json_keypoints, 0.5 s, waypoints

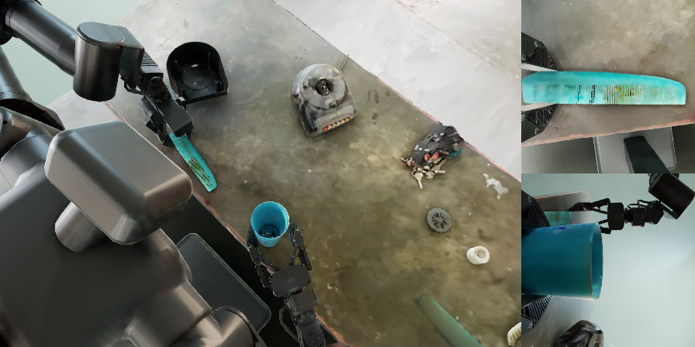R 237 -113 74, 43 90 0, 90 -43 0, 67. L 244 219 13, -2 -12 -99, -99 14 0, 38. Camera 94 -235 845, 26 26 -93, 70 -71 0
{"right": {"points": [185.3, -221.8, 73.7, 197.5, -94.7, 73.6, 276.1, -132.1, 73.4]}, "left": {"points": [246.1, 233.2, 132.5, 215.3, 223.3, 13.3, 273.2, 215.4, 13.3]}}

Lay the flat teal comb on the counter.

{"right": {"points": [185.4, -221.6, 67.5, 216.3, -103.4, 67.4, 257.6, -123.1, 67.4]}, "left": {"points": [246.3, 233.4, 132.4, 234.6, 220.9, 13.2, 254.4, 218.1, 13.3]}}
